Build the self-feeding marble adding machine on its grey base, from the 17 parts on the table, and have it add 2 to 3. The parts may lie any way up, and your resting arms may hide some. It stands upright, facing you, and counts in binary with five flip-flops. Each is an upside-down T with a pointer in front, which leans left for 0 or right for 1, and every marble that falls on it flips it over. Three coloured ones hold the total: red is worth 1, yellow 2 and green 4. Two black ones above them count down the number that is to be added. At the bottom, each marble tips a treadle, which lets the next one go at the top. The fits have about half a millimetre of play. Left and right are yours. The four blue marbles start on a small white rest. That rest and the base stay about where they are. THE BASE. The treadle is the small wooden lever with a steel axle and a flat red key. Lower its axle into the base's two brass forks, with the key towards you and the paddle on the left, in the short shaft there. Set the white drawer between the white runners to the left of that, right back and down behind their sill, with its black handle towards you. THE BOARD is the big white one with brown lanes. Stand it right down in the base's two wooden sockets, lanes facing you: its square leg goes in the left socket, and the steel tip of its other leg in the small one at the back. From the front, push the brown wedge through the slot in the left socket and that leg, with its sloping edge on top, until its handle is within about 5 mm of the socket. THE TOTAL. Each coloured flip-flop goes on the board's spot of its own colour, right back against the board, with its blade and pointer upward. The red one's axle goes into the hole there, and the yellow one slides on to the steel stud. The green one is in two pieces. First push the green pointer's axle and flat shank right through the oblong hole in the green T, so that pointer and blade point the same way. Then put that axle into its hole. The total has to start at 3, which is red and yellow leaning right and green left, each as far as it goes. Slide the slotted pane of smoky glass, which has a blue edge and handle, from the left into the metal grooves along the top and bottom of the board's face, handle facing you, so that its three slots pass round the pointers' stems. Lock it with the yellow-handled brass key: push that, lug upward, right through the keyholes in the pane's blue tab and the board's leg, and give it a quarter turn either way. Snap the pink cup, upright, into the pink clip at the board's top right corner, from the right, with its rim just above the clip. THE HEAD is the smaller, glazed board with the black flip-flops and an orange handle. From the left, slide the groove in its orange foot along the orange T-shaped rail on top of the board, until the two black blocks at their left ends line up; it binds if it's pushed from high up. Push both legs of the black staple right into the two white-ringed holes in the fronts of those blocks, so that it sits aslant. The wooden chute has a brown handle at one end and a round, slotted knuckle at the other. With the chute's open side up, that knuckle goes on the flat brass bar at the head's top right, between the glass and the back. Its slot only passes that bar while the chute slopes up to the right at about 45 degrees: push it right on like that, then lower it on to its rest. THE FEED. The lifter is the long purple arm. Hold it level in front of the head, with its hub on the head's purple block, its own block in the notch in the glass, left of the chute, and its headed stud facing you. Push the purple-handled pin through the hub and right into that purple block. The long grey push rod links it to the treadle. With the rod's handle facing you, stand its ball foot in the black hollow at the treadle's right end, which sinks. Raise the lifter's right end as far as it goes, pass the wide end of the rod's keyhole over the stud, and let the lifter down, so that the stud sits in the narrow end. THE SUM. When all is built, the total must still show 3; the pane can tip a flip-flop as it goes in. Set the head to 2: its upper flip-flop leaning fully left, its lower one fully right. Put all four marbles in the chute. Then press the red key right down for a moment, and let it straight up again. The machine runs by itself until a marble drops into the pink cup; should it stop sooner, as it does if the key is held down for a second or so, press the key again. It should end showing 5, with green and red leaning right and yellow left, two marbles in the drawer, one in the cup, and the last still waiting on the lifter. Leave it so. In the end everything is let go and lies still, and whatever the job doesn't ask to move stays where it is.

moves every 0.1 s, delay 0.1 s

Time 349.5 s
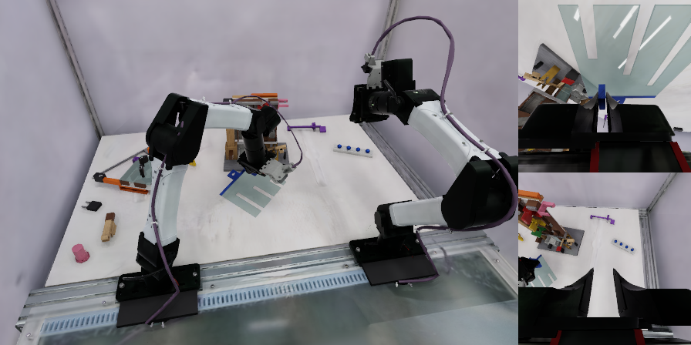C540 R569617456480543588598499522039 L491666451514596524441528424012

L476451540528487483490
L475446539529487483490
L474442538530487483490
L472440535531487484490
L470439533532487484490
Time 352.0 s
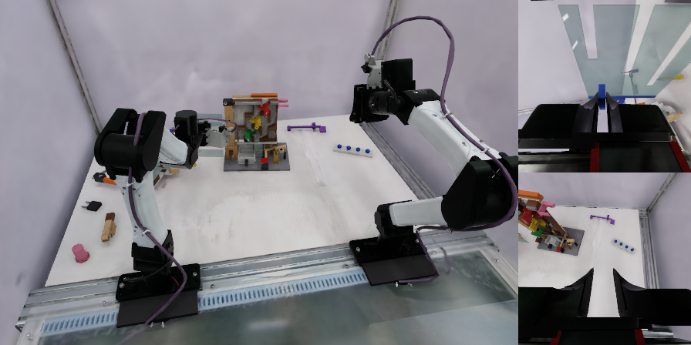C540 R569617456480543588598499522039 L438637478499516599500599484012

L505464514519499495490
L505466512518499495490
L506464512518500495490
L506463511518500495490
L505462509517500496490
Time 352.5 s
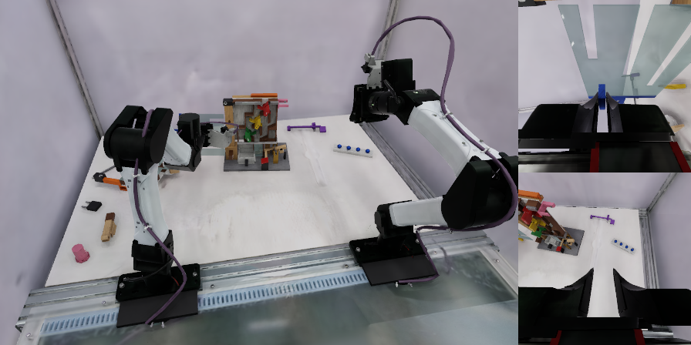C540 R569617456480543588598499522039 L439640481499514599500599486012

L505462509517500496490
L505463509517500496490
L504466509516500497490
L504466508516500497490
L504463507516500497490
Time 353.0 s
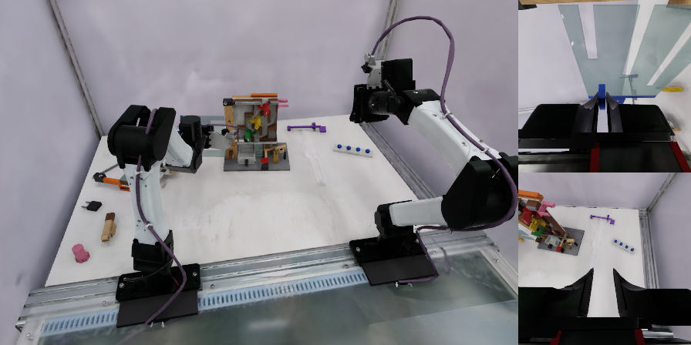C540 R569617456480543588598499522039 L440643482499514599500599486012

L504460507516500497490
L504458506516500497490
L504459506516500497490
L504459506516500497490
L504459506516500497490
L503461506515500497490
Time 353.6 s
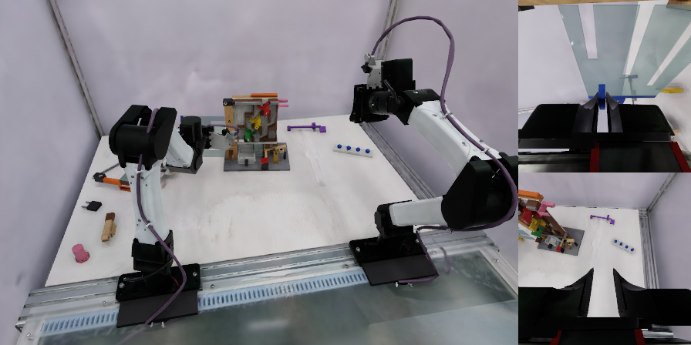C540 R569617456480543588598499522039 L440642483499512599500599488012

L502468503513500497490
L500477501509500498490
L499485499506500498490
L500491499504500499490
L500494499
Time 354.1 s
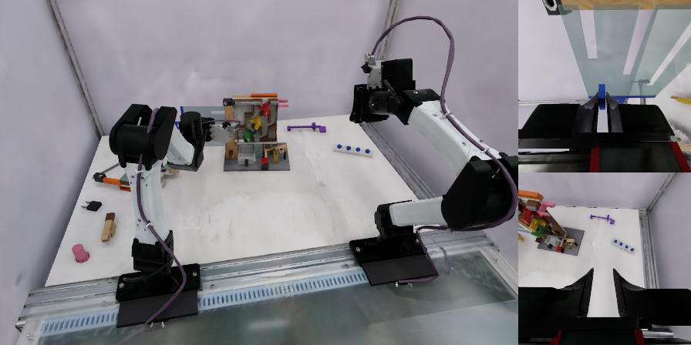C540 R569617456480543588598499522039 L441634484499501600502600499012

L500497499
hold
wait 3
L503501500
L506501500
L506501500
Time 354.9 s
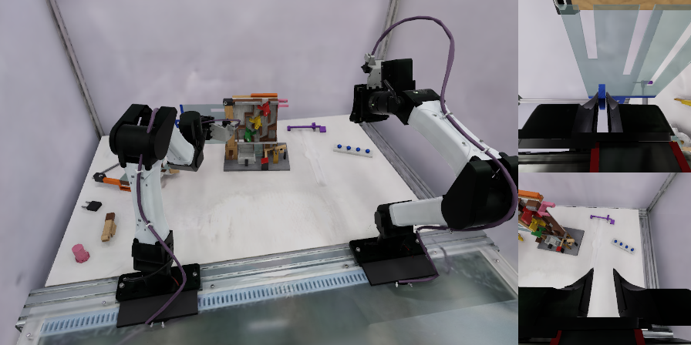C540 R569617456480543588598499522039 L441633484499499600502600501012

L507501501
L507501501
L506500502
L504500502
L501501503
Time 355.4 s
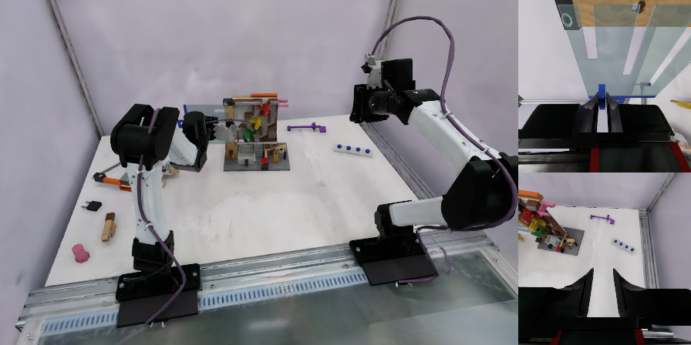C540 R569617456480543588598499522039 L444633484500499600502600501012

L499502503
L499502503
L499502503
L499503502
L499505501
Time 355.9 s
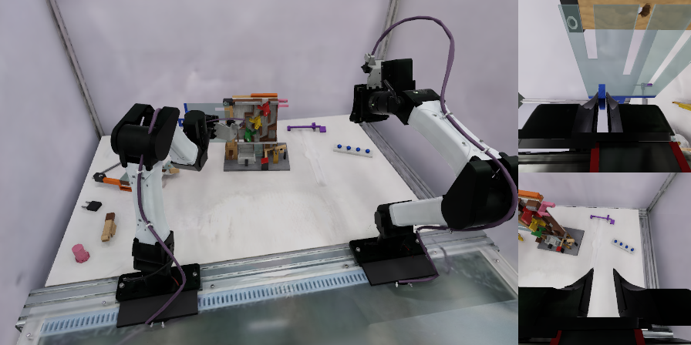C540 R569617456480543588598499522039 L444631484499497600503600503012

L499506501
L499506501
L499505501
L499503501
L499503501
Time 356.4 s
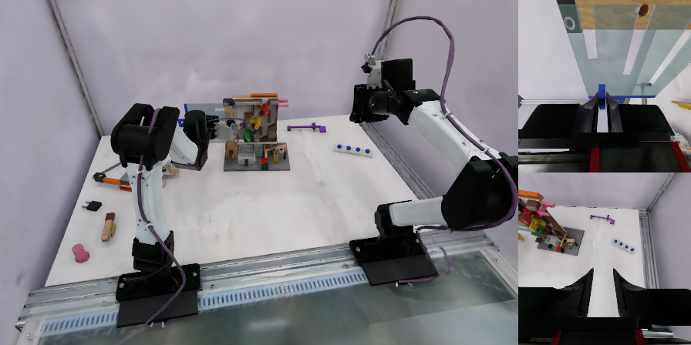C540 R569617456480543588598499522039 L444632484499499600502600501012

L500502500
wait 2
L502499500
L505499500
L507499501
L509499501
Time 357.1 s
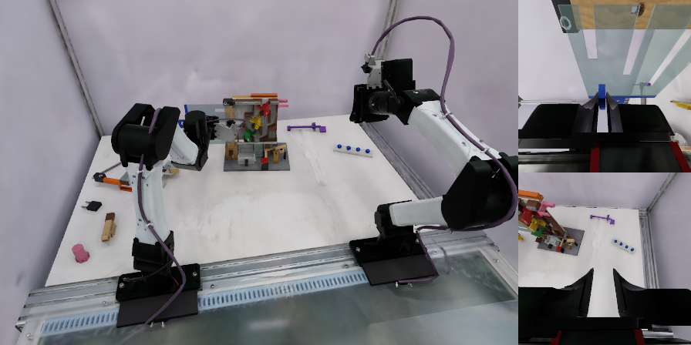C540 R569617456480543588598499522039 L444633485499500600502600501012

L509500501
L506500500
L504500500
L503500499
L503500500
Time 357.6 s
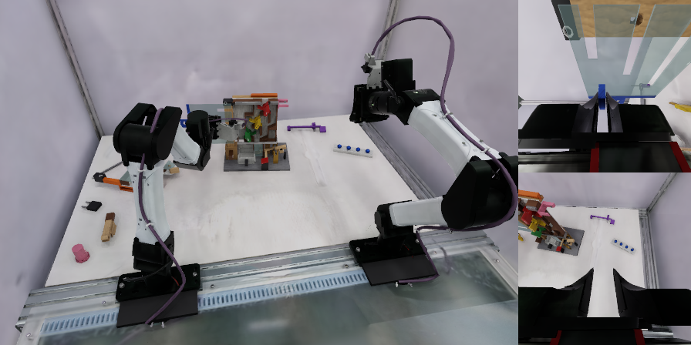C540 R569617456480543588598499522039 L446633485499499600502600501012

L503500500
L503500500
L502500500
hold
hold
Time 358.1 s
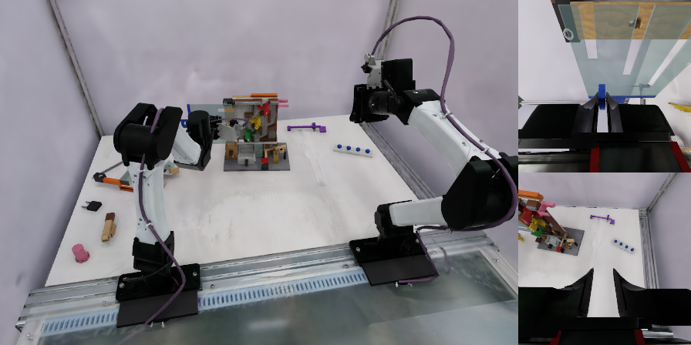C540 R569617456480543588598499522039 L447633485499499600502600501012

hold
L501499500
L501500500
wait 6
L501499500
L502499500
hold
hold
hold
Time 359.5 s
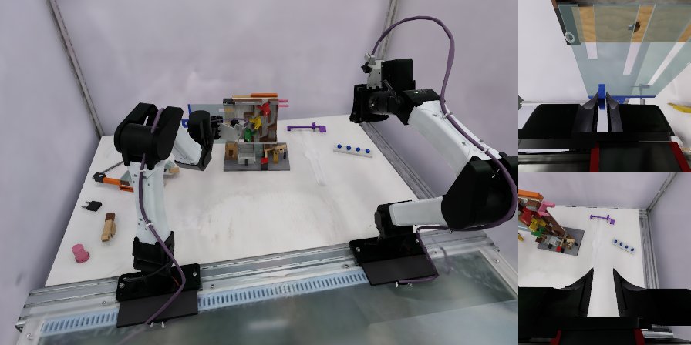C540 R569617456480543588598499522039 L447633485499499600502600501012

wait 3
L501500500
L503501501
L505501501
L507501501
L508501500
L507500500
L506500501
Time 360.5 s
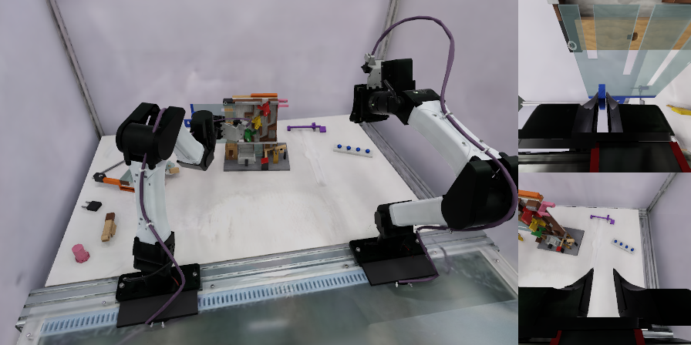C540 R569617456480543588598499522039 L450633485500499600502600501012

L505501501
L504501501
L503502500
L502501500
L502501500
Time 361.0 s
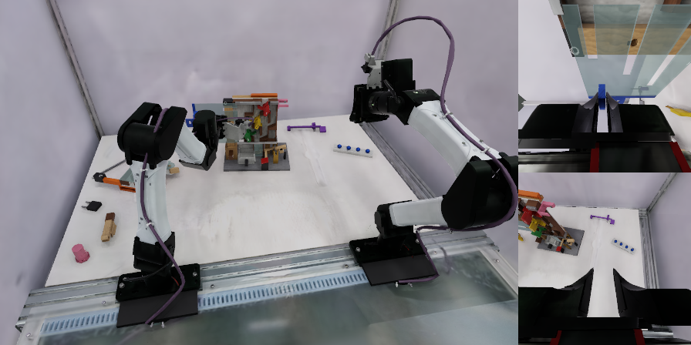C540 R569617456480543588598499522039 L451632485499499600503600501012

L502501500
L502501500
L502501500
L502501500
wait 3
L507501501
L514502501
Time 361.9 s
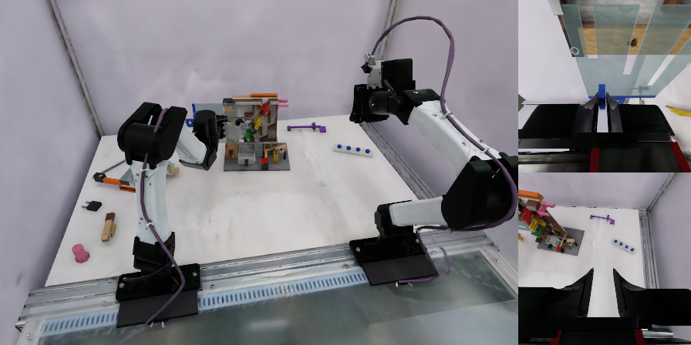C540 R569617456480543588598499522039 L451632485498499600502600501012

L520502501
L526503501
L526503501
L520503500
L519503500
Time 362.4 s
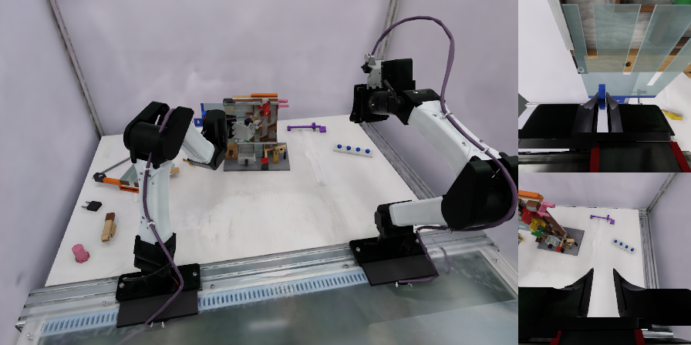C540 R569617456480543588598499522039 L459632486498499600502600501012

L520503500499500500490
L520504500
L520504501
L520504501
L520504501
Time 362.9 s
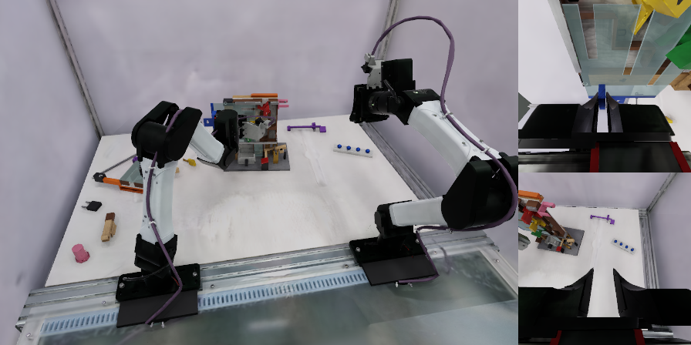C540 R569617456480543588598499522039 L468632486498499600502600501012

L521504500
L521504500498500501490
L521504501
L520505501
L512505501
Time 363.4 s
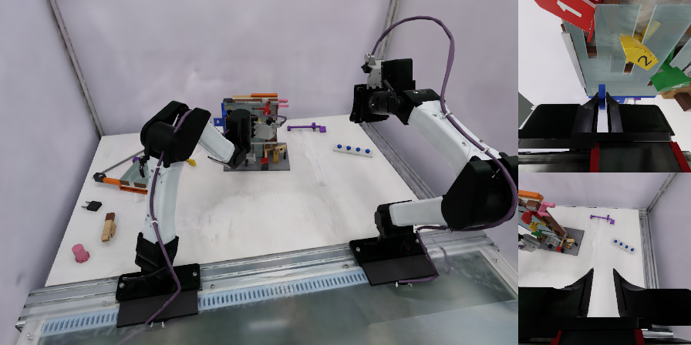C540 R569617456480543588598499522039 L476632486499499600502600501012

L510505500
L508505500
L509505500
L507505500
L505504500
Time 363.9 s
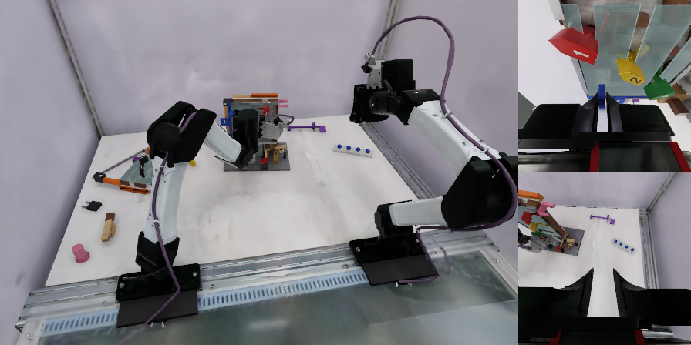C540 R569617456480543588598499522039 L481632486499499600502600501012

L505503500499500500490
L506503500
L508502500
L505502500
L503502500500500499490
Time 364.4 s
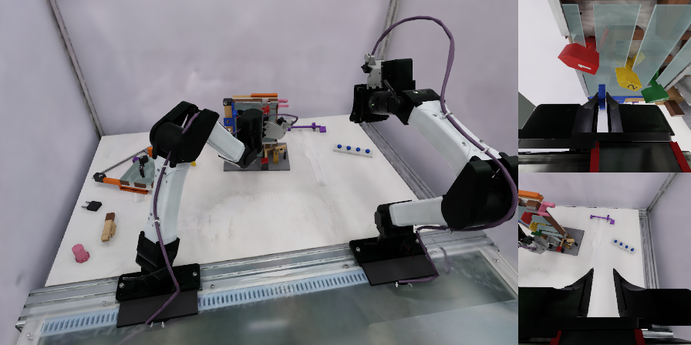C540 R569617456480543588598499522039 L484632486499499600502600501012

L501502500
L501502500
L500502500
hold
L499502500
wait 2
L500501500500500500519
L499502500500500500519
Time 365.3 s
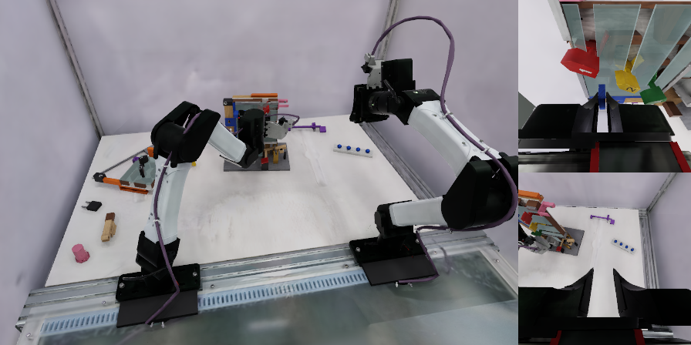C540 R569617456480543588598499522039 L484632486499499600502600501012

L499502500500500500517
L500503500
L499505500
L500506500
L500505500
L500505500
L499505500
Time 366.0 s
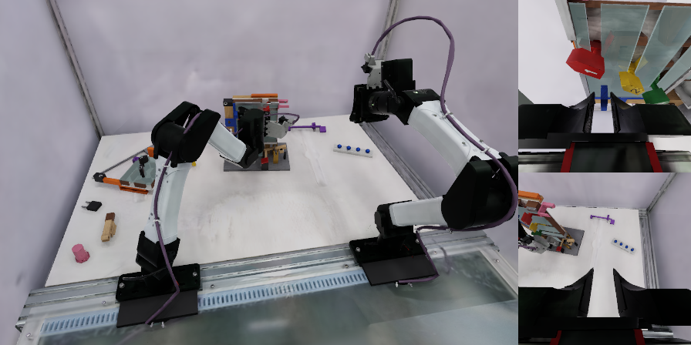C540 R569617456480543588598499522039 L484631486499498600504600502030

L500504500
L500504500
L500504500
L500502500
L499501500
hold
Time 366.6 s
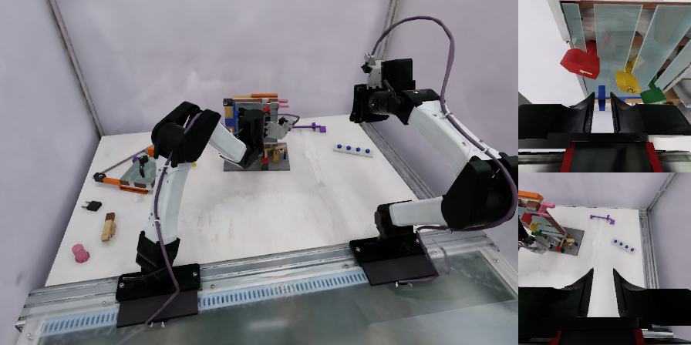C540 R569617456480543588598499522039 L485632486499499600503600501030

L503499489
L508498470
L510498460
L507492465
L501490479
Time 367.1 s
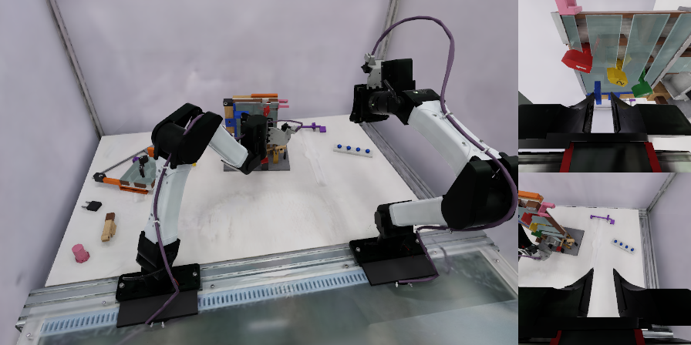C540 R569617456480543588598499522039 L488635480500501600501600499030

L495490491502497498500
L490487496502496498500
L490487496502496498500
L490487497502497498500
L492488497502498498500
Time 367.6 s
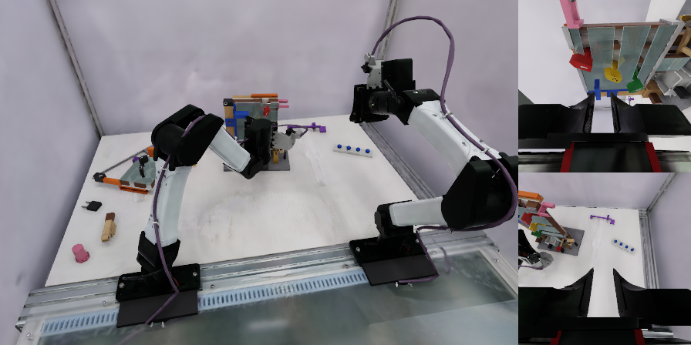C540 R569617456480543588598499522039 L490635477501501600500600499030

L494489497502498498500
L496494499
L498499500
L499502501
L500503501
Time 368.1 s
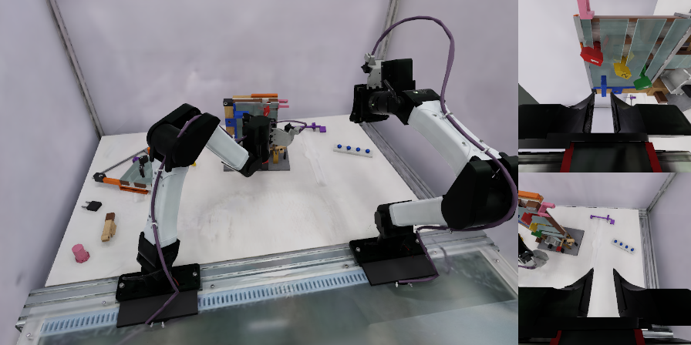C540 R569617456480543588598499522039 L488631476499499600502600501030

L500502501
L501502501
L501502500
L501502500
L501502500
L501502500
L501502500
L501502500
L501502500
L501502500
L501502500
L501502500
L501502500
L501502500
L488501495498498494500
L475501490496495489500
L466497482496493482500
L460486478497491477500
L461479476499490473500
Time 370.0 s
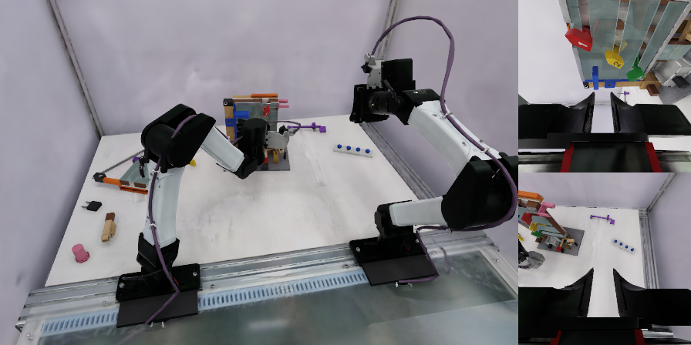C540 R569617456480543588598499522039 L482635473496505600510599496030

L463482475498491472500
L464491475496491473500
L463498474495491474500
L467501475494493474500
L470502475493495474500
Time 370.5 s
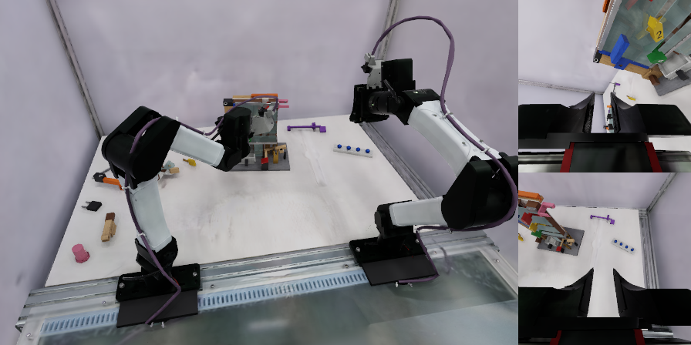C540 R569617456480543588598499522039 L468627463487509599546589498030

L470502475493495474500
L469502474493495474500
L469504474492495474500
L470506474491495474500
L471499475492495473500
